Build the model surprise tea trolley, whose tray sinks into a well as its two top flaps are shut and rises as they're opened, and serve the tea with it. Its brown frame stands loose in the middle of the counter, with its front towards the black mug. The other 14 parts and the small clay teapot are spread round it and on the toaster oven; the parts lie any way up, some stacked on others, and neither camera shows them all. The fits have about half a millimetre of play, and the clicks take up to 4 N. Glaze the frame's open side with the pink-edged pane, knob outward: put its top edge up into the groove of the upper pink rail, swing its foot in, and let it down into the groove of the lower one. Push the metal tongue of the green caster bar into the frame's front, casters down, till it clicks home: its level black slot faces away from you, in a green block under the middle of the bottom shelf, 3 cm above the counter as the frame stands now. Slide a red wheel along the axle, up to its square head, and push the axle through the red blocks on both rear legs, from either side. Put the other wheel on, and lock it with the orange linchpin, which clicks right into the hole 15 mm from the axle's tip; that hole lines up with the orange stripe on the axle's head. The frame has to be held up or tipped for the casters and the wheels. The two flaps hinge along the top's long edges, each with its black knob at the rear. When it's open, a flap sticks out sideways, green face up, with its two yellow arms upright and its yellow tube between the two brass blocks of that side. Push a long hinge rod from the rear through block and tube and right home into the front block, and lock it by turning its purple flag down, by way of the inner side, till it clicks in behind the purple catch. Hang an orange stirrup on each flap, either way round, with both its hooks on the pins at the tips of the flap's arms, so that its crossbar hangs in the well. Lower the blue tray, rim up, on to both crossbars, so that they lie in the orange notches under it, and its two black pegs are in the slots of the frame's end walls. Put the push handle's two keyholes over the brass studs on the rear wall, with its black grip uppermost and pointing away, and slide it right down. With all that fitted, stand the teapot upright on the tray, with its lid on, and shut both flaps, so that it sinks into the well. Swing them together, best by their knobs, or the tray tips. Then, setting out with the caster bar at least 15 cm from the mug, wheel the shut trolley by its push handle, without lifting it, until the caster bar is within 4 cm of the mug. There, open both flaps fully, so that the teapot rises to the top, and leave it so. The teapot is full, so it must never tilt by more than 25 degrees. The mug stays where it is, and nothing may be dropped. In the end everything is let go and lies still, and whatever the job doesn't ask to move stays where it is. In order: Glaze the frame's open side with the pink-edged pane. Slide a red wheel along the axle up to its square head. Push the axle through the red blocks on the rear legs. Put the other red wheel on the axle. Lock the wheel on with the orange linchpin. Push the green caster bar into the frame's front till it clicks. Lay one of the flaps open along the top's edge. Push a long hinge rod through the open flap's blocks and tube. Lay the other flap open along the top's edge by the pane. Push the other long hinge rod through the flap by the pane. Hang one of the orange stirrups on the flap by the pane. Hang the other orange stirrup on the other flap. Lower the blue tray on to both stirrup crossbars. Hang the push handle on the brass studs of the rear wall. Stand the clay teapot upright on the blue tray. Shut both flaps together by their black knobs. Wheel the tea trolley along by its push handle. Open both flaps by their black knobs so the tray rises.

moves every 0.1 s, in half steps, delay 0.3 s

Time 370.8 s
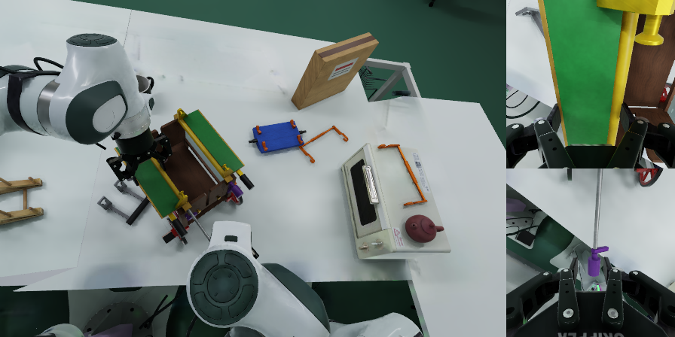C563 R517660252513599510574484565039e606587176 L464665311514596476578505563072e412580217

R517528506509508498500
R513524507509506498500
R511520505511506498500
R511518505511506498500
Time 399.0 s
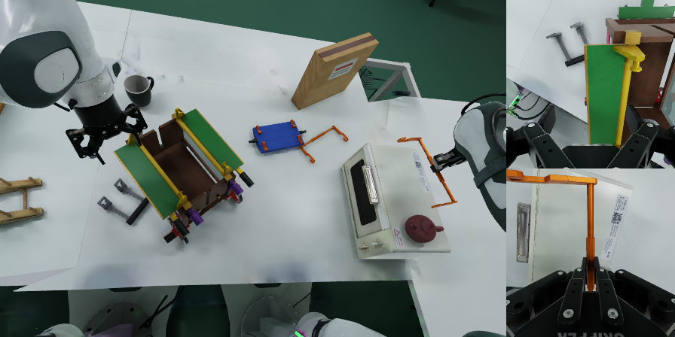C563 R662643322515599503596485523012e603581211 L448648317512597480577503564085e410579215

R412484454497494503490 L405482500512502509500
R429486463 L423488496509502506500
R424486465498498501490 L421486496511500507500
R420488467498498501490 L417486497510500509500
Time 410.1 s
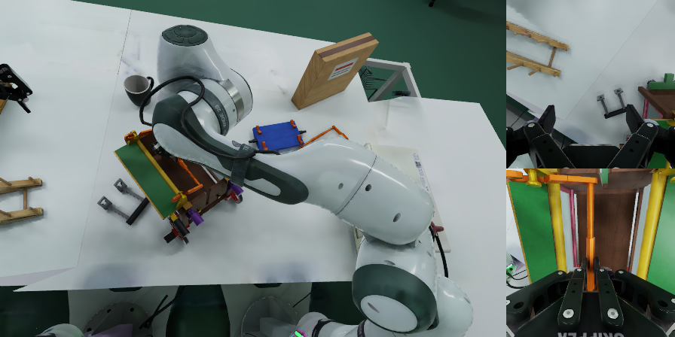C563 R479660324490599489575514564012e578599255 L396633323500600500577500564085e403579204

R500494500
R500494500
R500496500
R500496500
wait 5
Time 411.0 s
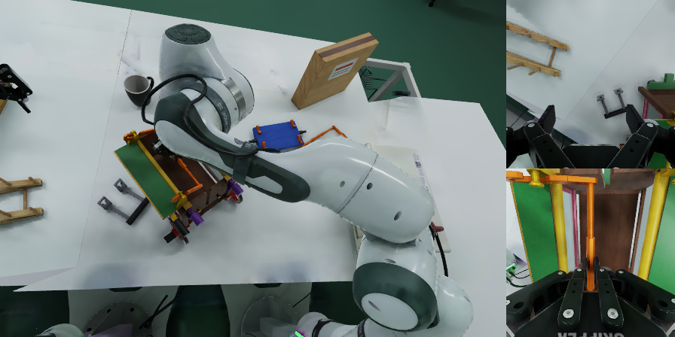C563 R479660324489599489575516565012e578599255 L396633323500600500577500564085e403579204

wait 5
R504506501497500503490
R505510503494500509490
R507514506491500512490
R509518506489500514490
R511520507489500514490
R511520505489498514490
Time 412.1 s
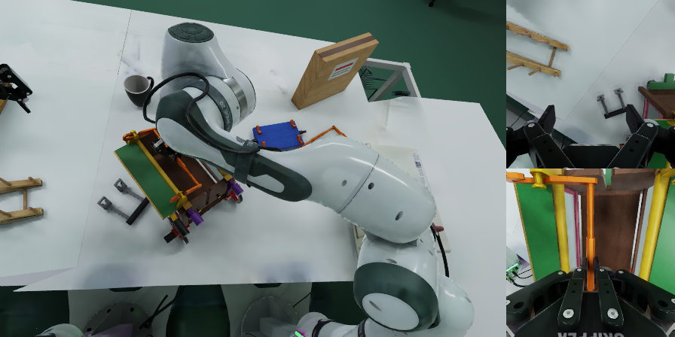C563 R478660324487598487575519564011e579599255 L396633323500600500577500564085e403579204

R510524502489498514490
R508528500488496516490
R506526499489496512490
R506528499489496514490
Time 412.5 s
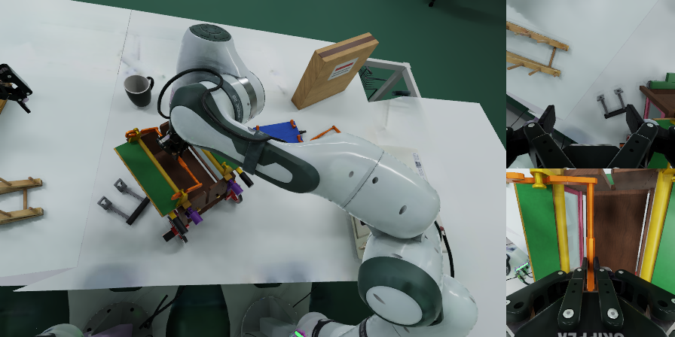C563 R479661325479596482574528561011e582599256 L396633323500600500577500564085e403579204

R504530499487496513490
R504528499489496514490
R504526499492496508490
R503520497495496505490
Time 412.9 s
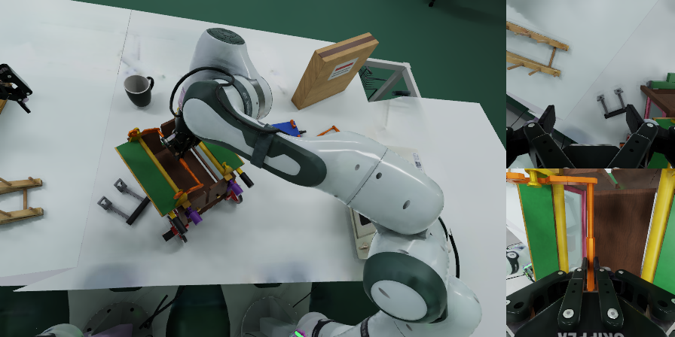C563 R480663326472593476571537559011e584599257 L396633323500600500577500564085e403579204

R499516494
R497514493
R499514494
R499514496
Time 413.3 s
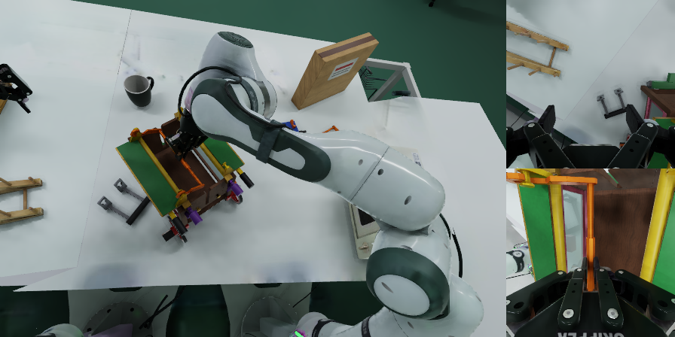C563 R480664326469591474570541558011e586599258 L396633323500600500577500564085e403579204

R499514496
R499512496
R499510498
R499510498
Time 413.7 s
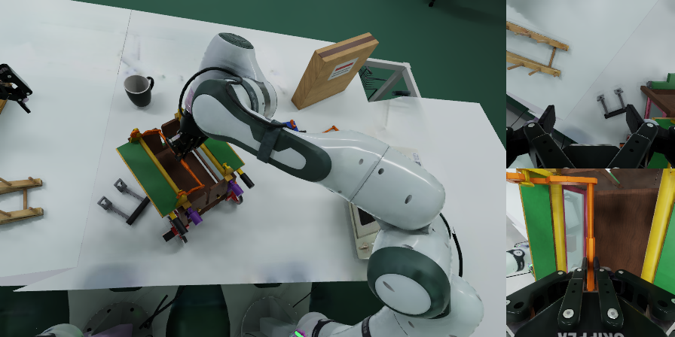C563 R480665326468591473569542559011e586600258 L396633323500600500577500564085e403579204

R499510498
R499508498
R500508498
R500508498
R500506498
R500506498
R502506499
R502504500
R502504500
